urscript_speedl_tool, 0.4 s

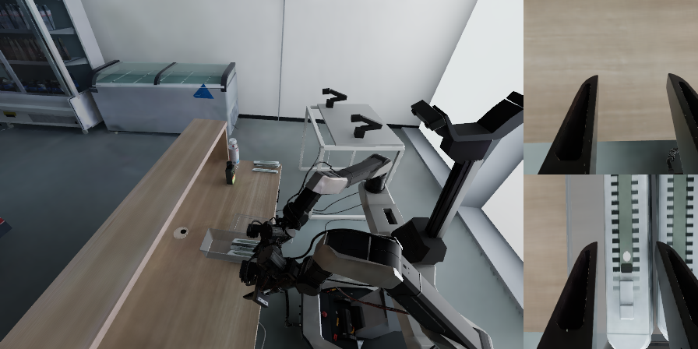R -28 808 518, -65 76 0, 16 15 98, 27. L -42 728 340, -70 70 12, 17 0 99, 33. Camera 864, 0 62 78, 100 0 0

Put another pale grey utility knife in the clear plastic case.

speedl(in_tool([0.051, -0.003, -0.064, -0.01, -0.02, -0.01]), a=5) # right
rq_move(192) # right
speedl(in_tool([0.000, 0.000, 0.000, 0.00, 0.00, 0.00]), a=5) # left
rq_move(174) # left
